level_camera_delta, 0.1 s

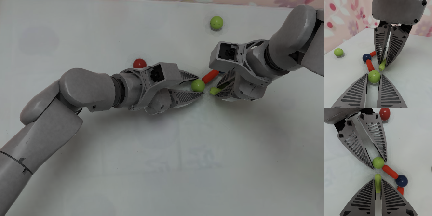R 218 765 239, -15 99 3, 21 0 98, 15. L 155 776 251, 77 59 24, 30 1 -95, 33. Camera 799, 9 97 24, 100 -9 0

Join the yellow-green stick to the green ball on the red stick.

R497497502500500500485 L500500500500500500467
